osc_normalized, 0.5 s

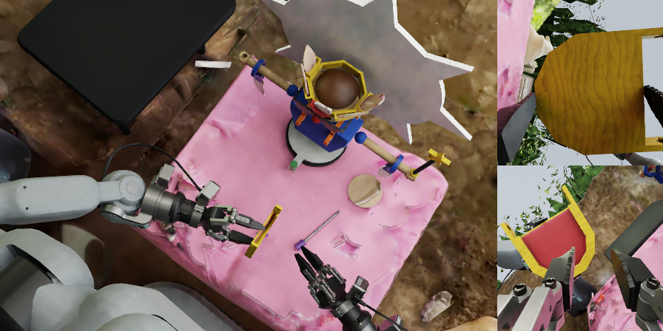R 307 -22 173, 20 97 16, 69 -2 -73, 34. L 276 69 199, 36 -93 -11, 27 -1 96, 88. Camera 158 -1 1275, 20 16 -97, 64 -77 0

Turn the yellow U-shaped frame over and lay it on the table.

[0.010, 0.132, 0.026, 0.038, -0.016, 0.011, 0.33, 0.017, -0.044, 0.056, -0.143, -0.005, 0.023, 0.07]
